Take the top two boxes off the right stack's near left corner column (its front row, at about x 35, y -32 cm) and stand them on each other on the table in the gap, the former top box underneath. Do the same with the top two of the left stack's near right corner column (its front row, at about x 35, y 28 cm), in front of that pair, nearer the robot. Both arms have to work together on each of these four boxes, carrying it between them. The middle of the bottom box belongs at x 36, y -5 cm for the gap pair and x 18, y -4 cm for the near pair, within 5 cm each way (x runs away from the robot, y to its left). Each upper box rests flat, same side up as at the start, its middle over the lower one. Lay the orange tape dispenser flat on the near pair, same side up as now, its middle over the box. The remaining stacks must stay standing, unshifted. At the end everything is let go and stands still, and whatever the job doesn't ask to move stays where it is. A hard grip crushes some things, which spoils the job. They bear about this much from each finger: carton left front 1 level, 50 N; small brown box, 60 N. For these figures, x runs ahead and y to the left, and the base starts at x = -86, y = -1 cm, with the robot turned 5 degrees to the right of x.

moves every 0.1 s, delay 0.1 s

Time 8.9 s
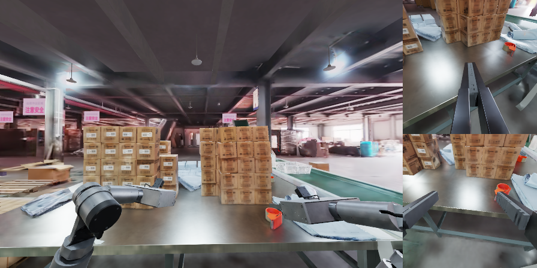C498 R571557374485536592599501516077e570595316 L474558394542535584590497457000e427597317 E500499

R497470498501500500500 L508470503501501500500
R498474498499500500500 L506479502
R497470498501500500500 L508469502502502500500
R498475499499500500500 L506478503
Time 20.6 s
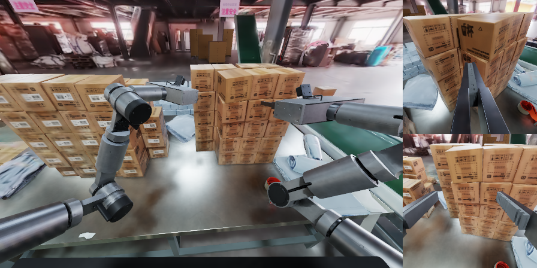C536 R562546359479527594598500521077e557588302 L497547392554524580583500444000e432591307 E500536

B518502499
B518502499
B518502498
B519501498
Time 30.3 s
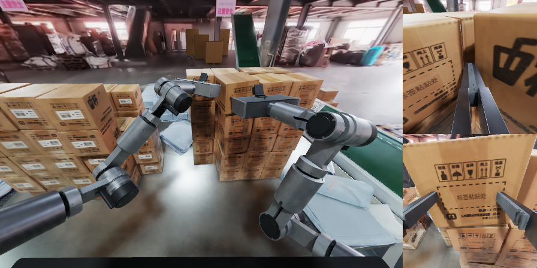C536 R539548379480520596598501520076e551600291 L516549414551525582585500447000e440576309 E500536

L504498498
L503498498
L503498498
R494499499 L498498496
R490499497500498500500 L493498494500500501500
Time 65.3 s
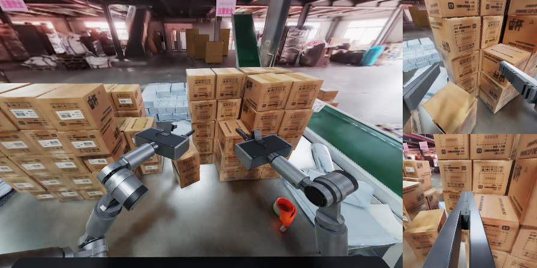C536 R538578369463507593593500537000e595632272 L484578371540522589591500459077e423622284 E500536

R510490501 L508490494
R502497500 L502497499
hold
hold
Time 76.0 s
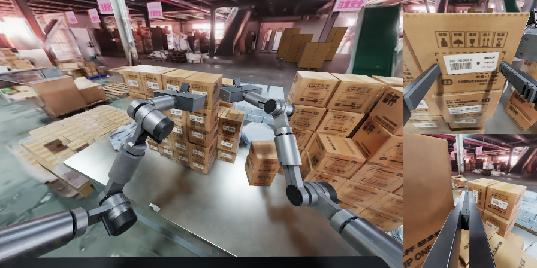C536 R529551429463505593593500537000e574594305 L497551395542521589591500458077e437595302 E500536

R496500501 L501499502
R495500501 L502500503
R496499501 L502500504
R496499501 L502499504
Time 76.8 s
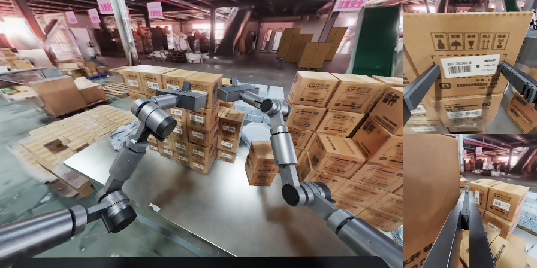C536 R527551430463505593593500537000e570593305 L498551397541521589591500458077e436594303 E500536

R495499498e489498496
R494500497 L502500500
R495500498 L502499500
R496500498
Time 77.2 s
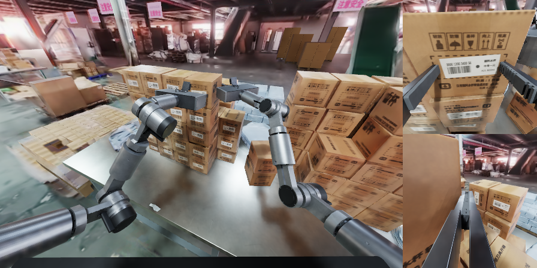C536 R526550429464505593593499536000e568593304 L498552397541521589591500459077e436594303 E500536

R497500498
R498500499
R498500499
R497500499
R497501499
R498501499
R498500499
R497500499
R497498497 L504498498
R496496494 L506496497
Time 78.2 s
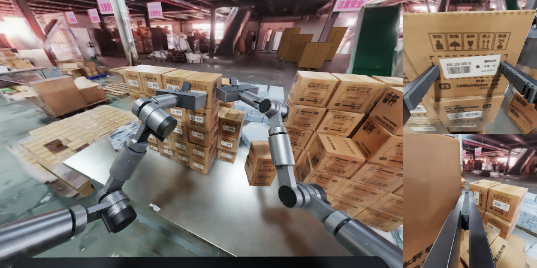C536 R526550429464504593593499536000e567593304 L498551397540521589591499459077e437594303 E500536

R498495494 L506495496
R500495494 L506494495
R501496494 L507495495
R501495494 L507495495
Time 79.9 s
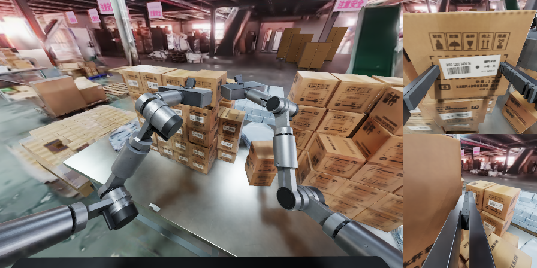C536 R531547424466505594594500534000e566594302 L502547393541521589591499459077e439590303 E500536

R504500489500501501500 L508499492500503501500
R504500488499502500500 L508499492500503501500
R505500488 L508499491500503500500e495500503
R504500488500501500500 L508500491501503500500e494500503
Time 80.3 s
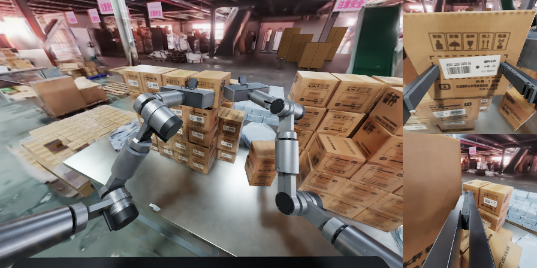C536 R535547420470505595595500530000e565597300 L505547390544522587589499455077e439590303 E500536

R504501489500502501500e492506492 L508500492501503500500
R505500489 L508499492500503500500
R504500488499501500500 L508499492500503500500
R504500488500502500500 L508499492500503500500
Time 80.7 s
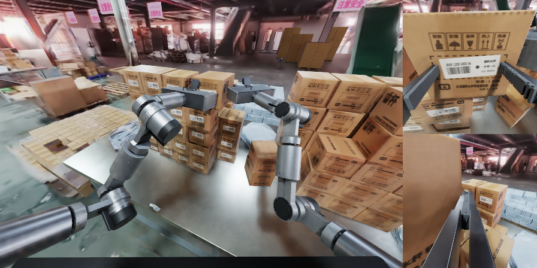C536 R539547415473505596596500527000e563599298 L508547386547521586588499452077e438591304 E500536

R504500489 L508499491500503501500
R504501489499501501500 L508499491500503501500
R504500488499502500500 L508499492500503500500
R504500489500502500500 L508499492501503500500e496499502
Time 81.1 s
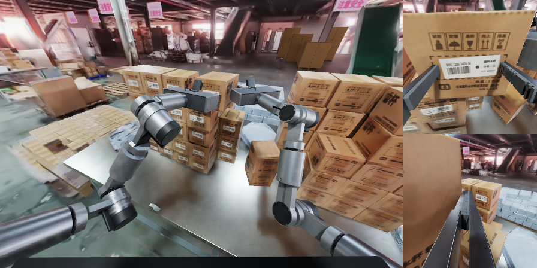C536 R542547411477506597597500523000e562601296 L511547383550522584586499449077e438590304 E500536

R504500489 L509500492501503500500e495499503
R504500488500501501500 L508500492500503501500
R504499489500502500500 L508499491500504500500
R504500489 L508499492500503500500
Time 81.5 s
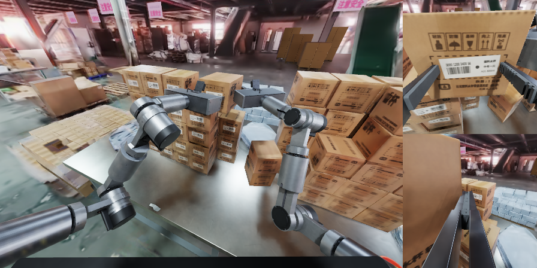C536 R546547406481505598598500519000e561603294 L513547380553522582584499446077e438590304 E500536

R504500489499501501500 L508499492500503500500
R504499489500502501500e491501494 L509499491501503500500
R504499488 L508499491501503500500
R504500488500501500500 L508500491500503501500
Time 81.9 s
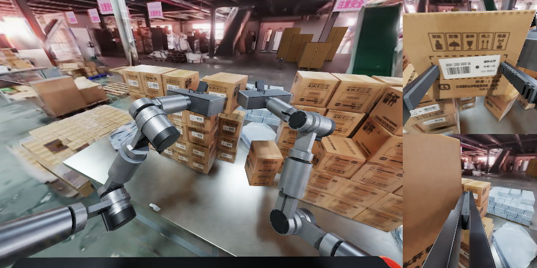C536 R550547402485505599599500515000e559605292 L516547376556521580582499443077e438591304 E500536

R504501489499502500500 L508500492500503500500
R504502489 L508501492500503500500
R503502489500501500500 L508502491500503500500e497500502
R503502489 L508502491500503500500e496500502
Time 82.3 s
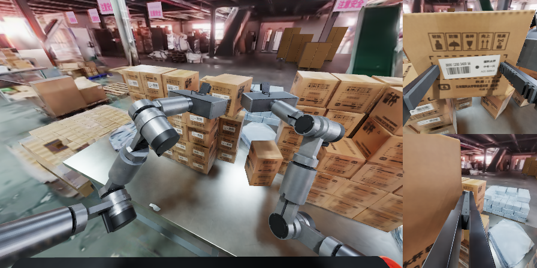C536 R554547397488506599599500512000e558606290 L519547373559522578580499440077e439591303 E500536

R503503489500501501500 L507503492501503501500
R503504489 L507504492501503501500
R503505489500501500500 L508504491
R502506490 L507506491500503500500
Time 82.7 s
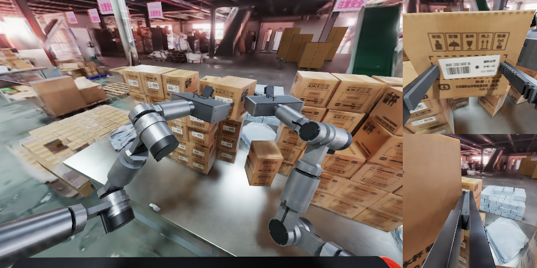C536 R557549393491506599600501509000e558609287 L522549370561522576578500437077e438592303 E500536

R502507490500501500500 L507506492500503500500
R502508490 L507507492
R501509490500500501500 L506508492500502500500
R501509491500501501500 L506509492
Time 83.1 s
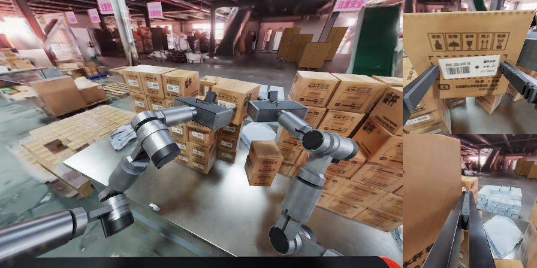C536 R560552389494505600600500506000e558612283 L524552367563522574576500435077e438594302 E500536

R501508492 L505508493500502500500
R500509492 L505508493500503501500
R500510491499500500500 L505509493e506510491
R500510491 L505510493e507512489
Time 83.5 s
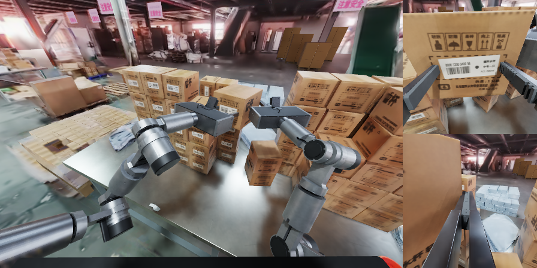C536 R562555386496505600600501504000e558615279 L525555364565523573575499433077e437597301 E500536

R500510493500500500500 L505510493500502500500
R500510493 L505509493
R500510492500500500500 L505510493500502501500
R500510492 L505510493
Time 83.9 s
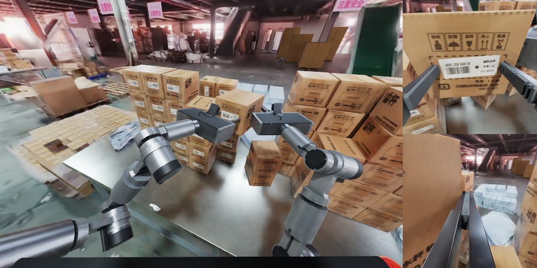C536 R564560382498506600600500502000e558619274 L527560361566523571573500432077e439602297 E500536

R499510492500500501500 L505509493500502500500e507509489
R500510492 L505509493e508510488
R500511492500500500500 L505509493499502501500
R500511492 L504510493
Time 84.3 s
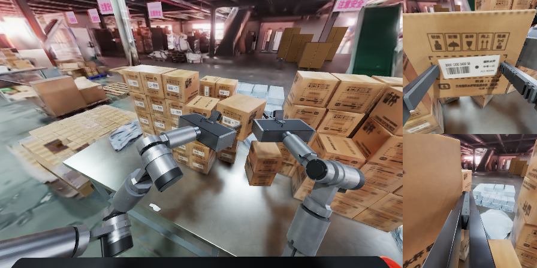C536 R566565379500505600600500500000e559623268 L528565359567524570572500431077e440605294 E500536

R500509493500500501500 L504509493
R500510493 L505509493500502500500
R500510492500501500500 L505510493499502501500e506508489
R500510492 L505510493e508508487
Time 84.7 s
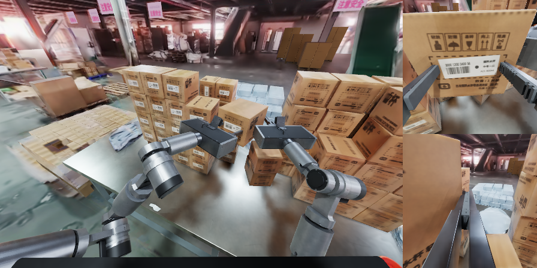C536 R567569375502505600600500498000e561626263 L530569356568526568571500429077e439608292 E500536

R500510493 L505509493500502500500
R500510493500500501500 L505509493500503501500
R500510492 L505509493
R501510492500500500500 L505510493500502501500e506507488
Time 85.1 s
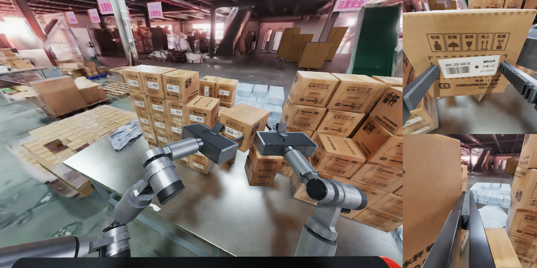C536 R569573372504505600600500496000e562629256 L531574354569527567569500428077e440611288 E500536

R501510492 L504509493e507507487
R500510492500500501500 L505509493499502501500
R500510492500501501500 L505510493
R501511492 L505509493
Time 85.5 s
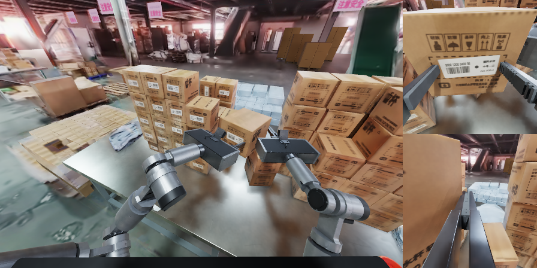C536 R571578369505505600600500495000e563631250 L532578351570529565568500427077e442614284 E500536

R501511493 L505509493499502501500
R501510493500500500500 L504509493e505506489
R501510492 L504509493e506507486
R501510492499501501500 L505510492500502501500
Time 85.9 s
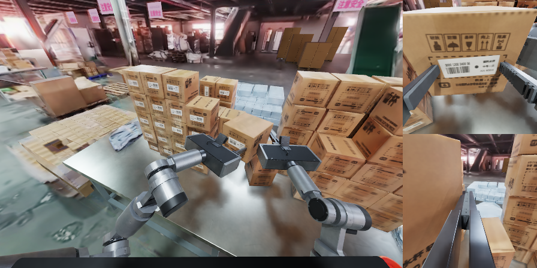C536 R572582366506505600600500494000e565632243 L534582349571530564567500426077e442616282 E500536

R501509493 L505509493
R501509493 L505509494499502501500
R501510492500500500500 L505509493e505505488
R501511492 L505509492500502501500e506506486
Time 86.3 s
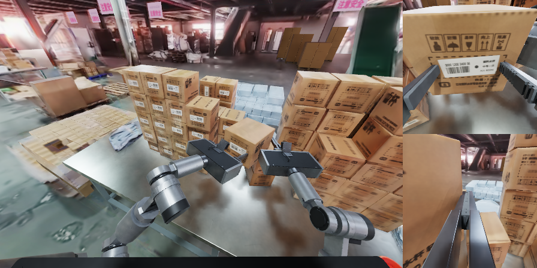C536 R574586363508506599600500492000e567633236 L535587346571532562566500425077e442618278 E500536

R501510493500501500500 L505509493
R501510493 L504509494500502501500
R501511492 L504509493
R501510492500501501500 L505509492500502501500e504505489
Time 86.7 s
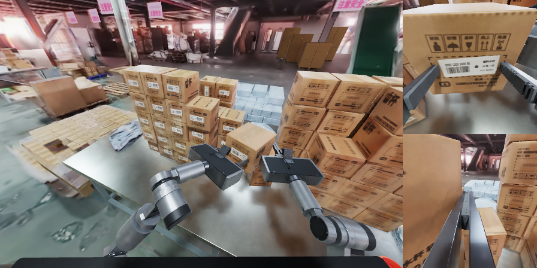C536 R576591359510506599599500490000e568634229 L537591344572534560564500423077e443620274 E500536

R502510493 L505509493e505504488
R502510493 L505509494499502501500
R501510493500500500500 L505509493
R501511493 L505509493500502501500
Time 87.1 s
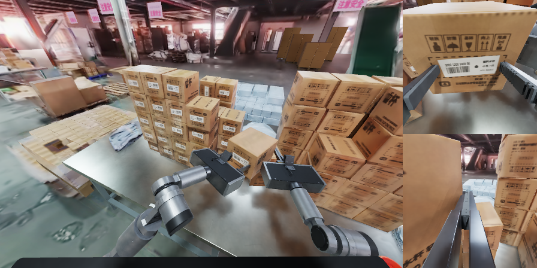C536 R578596356512506599599500488000e570633222 L538596341573536559563500422077e444622271 E500536

R502510493500501501500 L504509494e504504488
R502510493 L504509494500502501500e505504486
R502511494 L505510493
R502512494500500500500 L505511494499502501500
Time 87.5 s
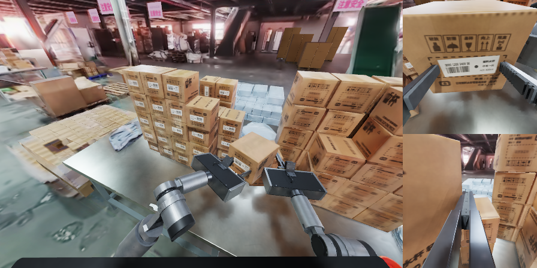C536 R579600353513506599599500487000e571632215 L539600339573537557562500421077e444624267 E500536

R501511494 L504509494
R501511494500501500500 L504509494e503503489
R501512494 L504510495500501501500e504503487
R502512495 L504511495
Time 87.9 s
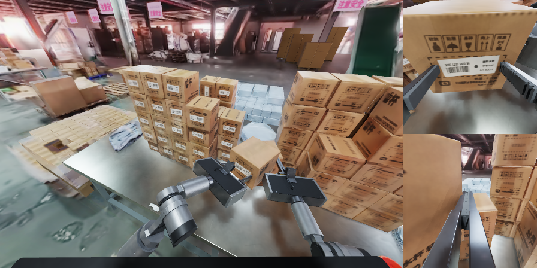C536 R580604351514505599599500486000e572631210 L540605337573539556561500421077e444625264 E500536

R502511495 L504510495500502501500
R501511495500501500500 L504510495
R501512496e496494490 L504510495e503503487
R501513496 L504511496500501501500e504503485
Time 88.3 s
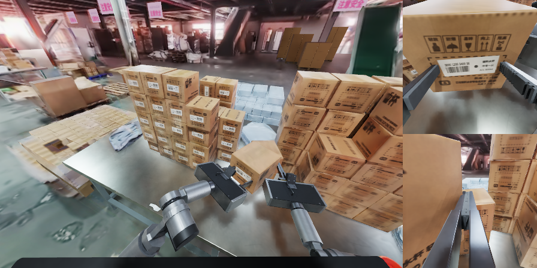C536 R582609349515505599599500485000e573629205 L541610335573540555560500420077e443626261 E500536

R501512496 L504511496
R501511497 L504510496
R500512497 L504511496
R500513497 L503512497500502500500
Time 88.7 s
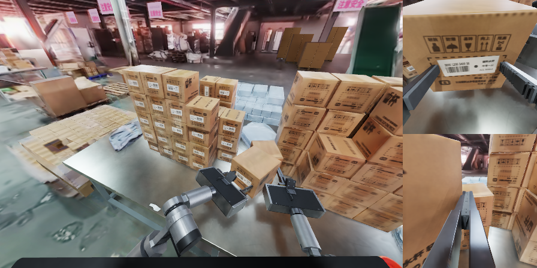C536 R583616347515506599599500484000e573627201 L543616334573542554559500420078e444628256 E500536

R501512497500501501500 L503511497e504501487
R500512498 L503510497e506501483
R500512498 L503511497
R501512498 L503512497
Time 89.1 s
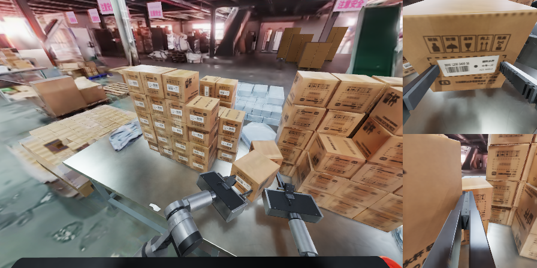C536 R583622346516506598599500483000e572626199 L543621333574542553558499419078e444629251 E500536

R500512499 L503511497
R500512499 L503511498e503500490
R500512499 L503512499e504500488
R500513499 L503512498
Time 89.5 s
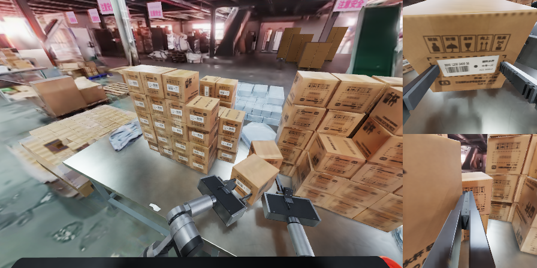C536 R584626346516506598599501483000e573625198 L544626333574542553558500419078e443630249 E500536

R500512499 L503511498
R500511499 L503511498
R500512499 L502511498
R500513499 L502511498e503499490
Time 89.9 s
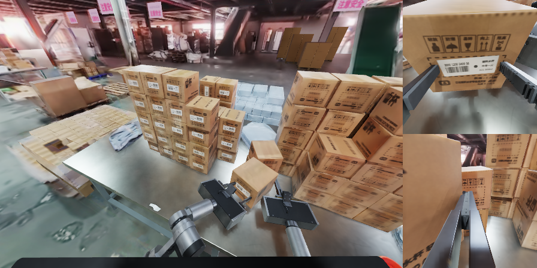C536 R585632346516506598599501483000e573625197 L544632332574542553558500419078e442631246 E500536

R499511500 L503511498e505499489
R499511500 L503511499
R500512499 L502512499
R500513499 L502512498
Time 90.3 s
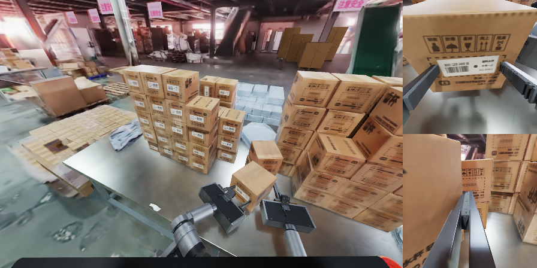C536 R585639345516506598599501483000e573625197 L545638332574542553558499419078e443631242 E500536

R499512500 L503511498
R500512499 L503511498e504499493
R500512499 L502511499e504498493
R499512500 L503511498
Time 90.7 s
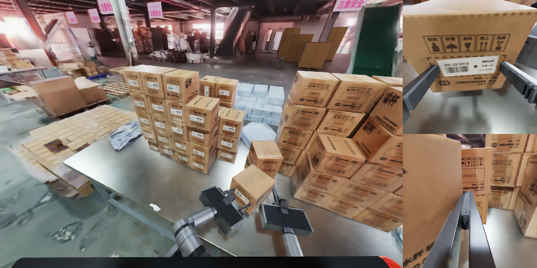C536 R586645345516506598599502483000e573625198 L545644331574542553558500419078e442632240 E500536

R499511500 L503510498
R500512499 L502511499
R499512499 L502512499
R499512499 L503512498
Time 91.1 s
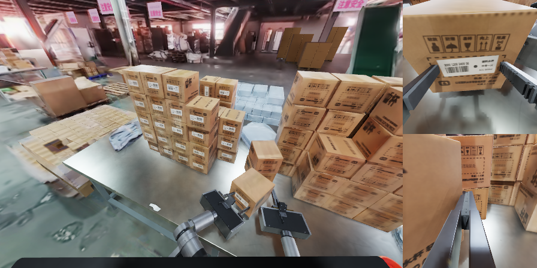C536 R586651344517506598599502483000e572626199 L546650331574542553558499419078e442632238 E500536

R499511500 L503511498
R499512500 L503510499
R498512500 L502511499
R498512500 L502511499
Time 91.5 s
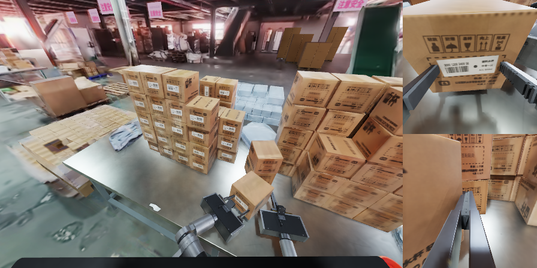C536 R587656344517506598599502483000e572626200 L546655331574542553558499419078e441632238 E500536

R498511500 L503510499
R498505500 L502505499
R498505500 L502504499
R498508500 L502506499
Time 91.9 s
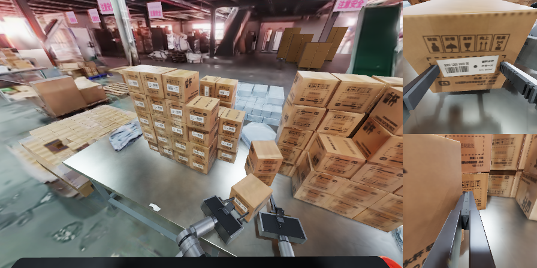C536 R587661344517506598599502483000e572627202 L547660330574542552558499419078e441633237 E500536

R498508500 L502507499
R498507500 L502506499
R498506500 L502505499
R498505500 L502505500
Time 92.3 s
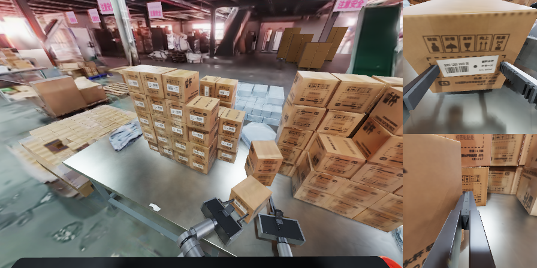C536 R587664344517506598598502483000e572628203 L547663330574542552558499419078e440633237 E500536

R498504500 L502503499
R498503500 L501502499
R498504500 L501503500
R497504500 L502502500
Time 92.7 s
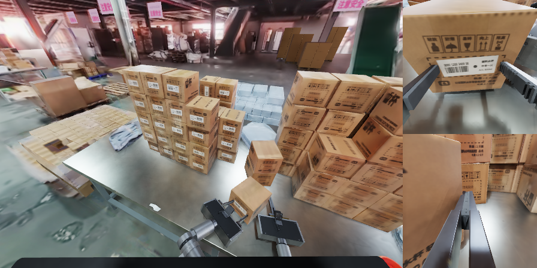C536 R587667343517506598598502483000e572628204 L547666330574542552558499419078e440633237 E500536

R497503501 L502502499
R498503501 L501502499
R498503500 L501502500
R498503500 L502502500
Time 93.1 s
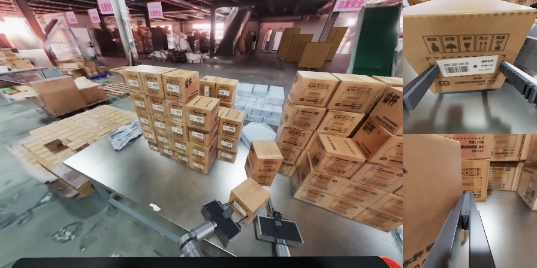C536 R587668343517506598598502483000e572628205 L547668330574542552558499419078e440633237 E500536

R498503500 L502503499
R497503500 L501502499
R497503501 L501502500
R498503501 L502502500
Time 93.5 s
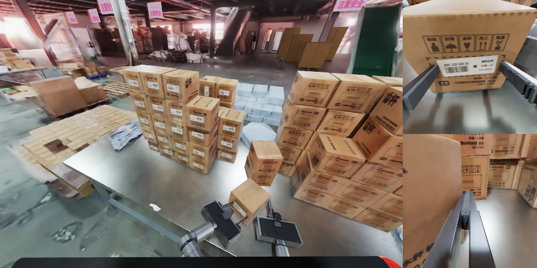C536 R587670343517506598598502483000e572629205 L547669330574542552558499419078e440633237 E500536

R498503500 L502502500
R498502500
R497501500
R497500500 L501498500
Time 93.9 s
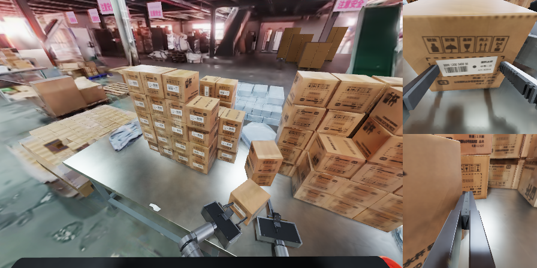C536 R587671344517506598598501483000e572629206 L547671330574542552558500418078e440633238 E500536

R498500500 L501498499
R498500500 L501498499
R497500500 L502498500
R497500500 L502499500
R498500500 L501498499
R498500500 L501498499
R498500500 L502498500
R503499499 L500497499
R509498499 L498496499
R508494497 L496495498
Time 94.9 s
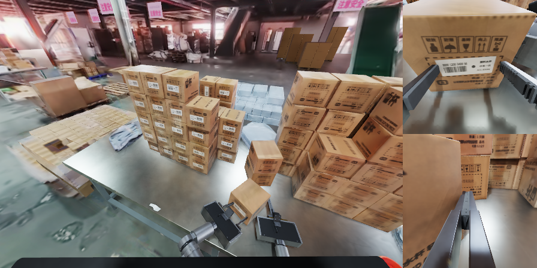C536 R587671344516506598599501484000e573629206 L547670330574542552558499418078e440633237 E500536

R506490495 L494494497
R504492496 L496495497
R502493495 L496497496
R500490494 L495494497
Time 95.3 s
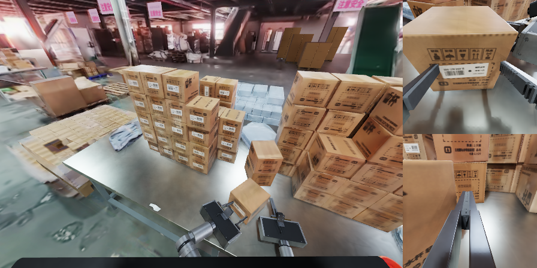C536 R589667342516505599599501484000e575628203 L546667329575541552557500418078e438634237 E500536

R500488493 L495494496
R501488493 L495494496
R500489493 L495494496
R500489493 L495494496
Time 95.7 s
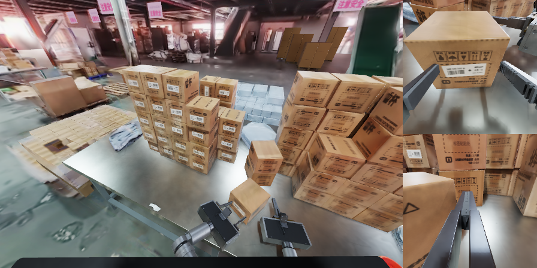C536 R589662340516505599599501484000e575626198 L544664327575541552557500418078e436634235 E500536

R501491495 L496495497
R496476498499499500500 L484484502500499500500
R491459500499497500500 L471471506500497500500e492502491
R486462511499496500500 L468469515501496500500e495501495
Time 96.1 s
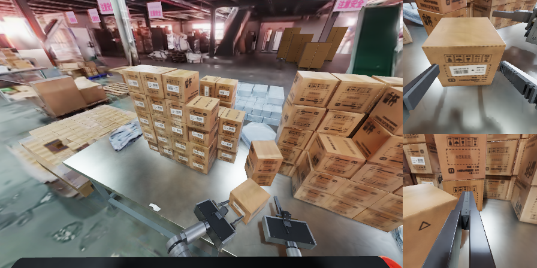C536 R588652338514506599599501486000e577625195 L538658327574541553558500419078e433635234 E500536

R482469522499495499500 L469470523501495499500
R481471527499495500500 L469471527501495499500
R481471529499495500500 L469471528501495499500
R481472530499494500500 L468471528501495499500
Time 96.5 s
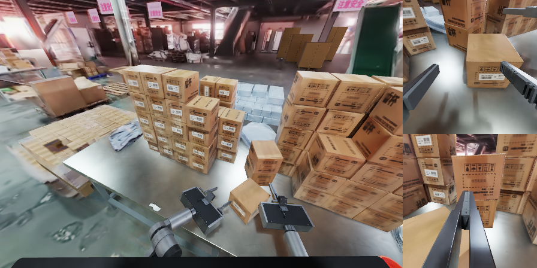C536 R581641346508508599600500492000e582627197 L526646335571539558563500423078e431636235 E500536

R481472531499494500500 L469470528501494499500
R481472530499495499500 L469471529501494499500
R481472530499495499500 L469471529501495499500
R481472530499495500500 L469469529502495499500
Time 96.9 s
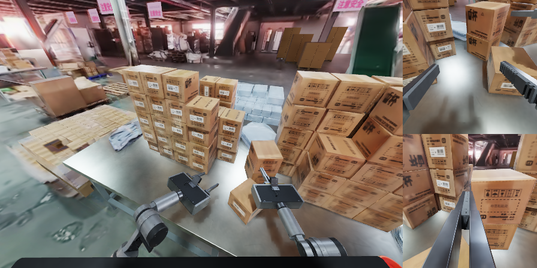C536 R571627360498510599600500502000e590635215 L510632349566537565570500429078e429636243 E500536

R480471530500494500500 L469470529502495499500
R480471531500494500500 L469470529501495499500
R481472531499495500500 L469470528501494499500
R480470532499495500500 L470468529502494499500
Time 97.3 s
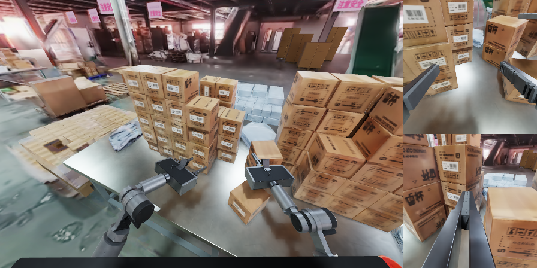C536 R563616373490511599599500510000e593638236 L496619362561535571576501435078e427634254 E500536

R479469532499494500500 L472467529502494499500
R478468533499494500500 L480466527501494499500
R477467535499494500500 L488465525501494499500
R477466535499494500500 L496464522502494499500
